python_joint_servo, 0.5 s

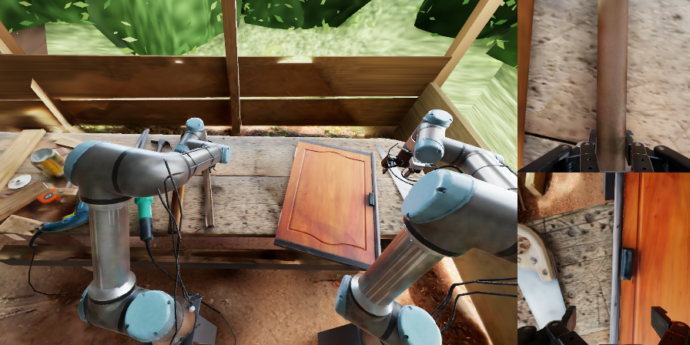R joints 63 -74 96 -112 -90 -16, 578 -508 174, 0 0 -100, 20 98 0, 88. L joints 80 -55 91 -126 -90 -205, 670 375 16, -1 0 -100, 25 -97 0, 34. Camera -61 77 939, 62 2 -78, 5 -100 2
right.servo_j([1.098, -1.297, 1.670, -1.950, -1.574, -0.273])
right.gripper.move(0.088)
left.servo_j([1.391, -0.953, 1.597, -2.204, -1.566, -3.572])
left.gripper.move(0.034)

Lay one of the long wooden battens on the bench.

left.servo_j([1.391, -1.035, 1.539, -2.069, -1.566, -3.572])
left.gripper.move(0.000)
